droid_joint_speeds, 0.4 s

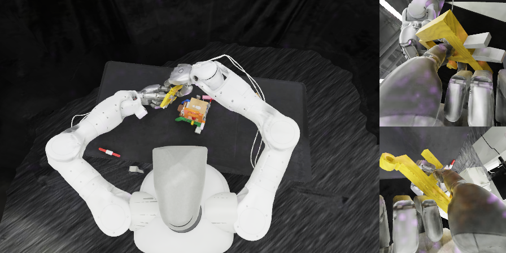R joints 108 -25 -12 76 -85 21 24, 484 52 359, -9 23 -97, -64 -76 -12, 10, tips -40 -86 194, -40 -102 194, -24 -78 98, -3 -82 92, 18 -87 80. L joints 104 -49 -35 88 19 30 2, 476 60 345, -30 -92 24, 60 -37 -71, 13, tips -41 82 193, -42 103 194, -25 75 101, -5 78 96, 15 80 86. Camera 42 -27 1288, 30 1 -96, 2 -100 -1

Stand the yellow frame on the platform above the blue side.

[0.00, 0.00, 0.00, 0.00, 0.00, 0.00, 0.00, 1.00, 0.000, 0.000, 0.000, 0.000, 0.000, 0.000, 0.000, 0.000, 0.000, 0.000, 0.000, 0.000, 0.000, 0.000, 0.000, 0.00, 0.00, 0.00, 0.00, 0.00, 0.00, 0.00, 0.79, -0.003, -0.006, 0.003, -0.001, 0.002, 0.001, 0.000, 0.000, 0.000, 0.000, 0.000, 0.000, 0.000, 0.000, 0.000]
